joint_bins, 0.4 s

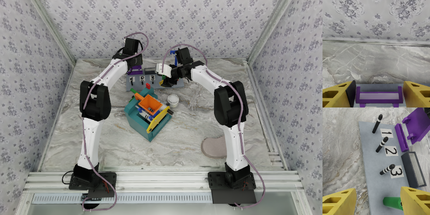R joints 23 128 105 -27 -32 -59, 494 -1 126, 29 70 -65, 94 -8 33, 46. L joints -19 139 124 -27 -17 -14, 630 160 136, 75 7 -65, 8 -100 -1, 49. Camera -112 -3 855, 50 1 -86, 0 -100 -1

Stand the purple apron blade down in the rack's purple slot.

128 128 128 128 128 128 126 128 128 128 128 128 128 19
